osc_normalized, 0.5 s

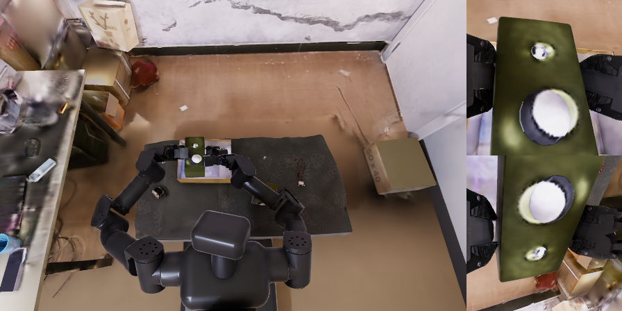R 550 95 194, 48 56 -67, 84 -6 54, 0. L 550 228 201, 37 -29 -89, -93 -1 -38, 0. Camera 62 -24 1437, 35 -2 -94, -3 -100 1

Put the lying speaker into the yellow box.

[0.045, 0.001, 0.000, -0.005, 0.002, -0.004, 1.00, 0.042, 0.003, 0.000, 0.001, 0.001, 0.000, 1.00]
